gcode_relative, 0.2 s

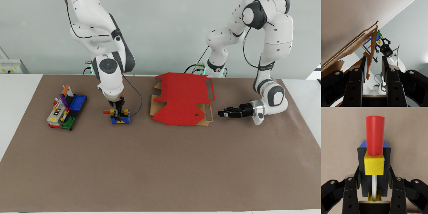R 488 -220 54, 0 0 -100, -100 -2 0, 47. L 476 328 52, 9 -99 -14, 78 -1 62, 26. Camera 1059 -56 891, -60 5 -80, 3 100 4

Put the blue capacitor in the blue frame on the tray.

T1 G91 G1 X0.0 Y0.0 Z0.0 A0.0 B0.0 C0.0 S7.1
T2 G91 G1 X0.0 Y0.0 Z0.0 A0.0 B0.0 C0.0 S26.6
